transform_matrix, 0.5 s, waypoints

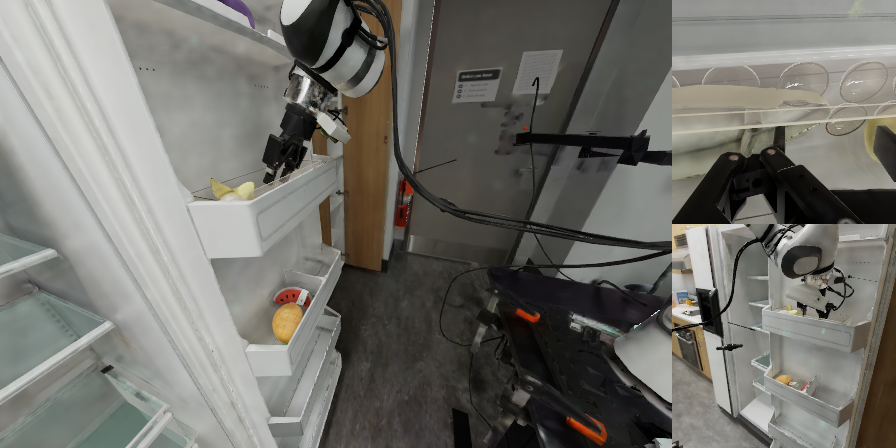R 736 -34 387, 39 27 -88, -13 96 24, 66. Camera 412 369 521, 35 -82 -45, -92 -38 -3
matrix: -0.911 -0.128 0.391 0.736 -0.019 0.962 0.271 -0.034 -0.411 0.239 -0.880 0.387; gripper: 0.066

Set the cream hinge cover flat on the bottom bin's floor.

matrix: -0.933 -0.100 0.345 0.738 -0.005 0.964 0.265 -0.027 -0.359 0.246 -0.900 0.366
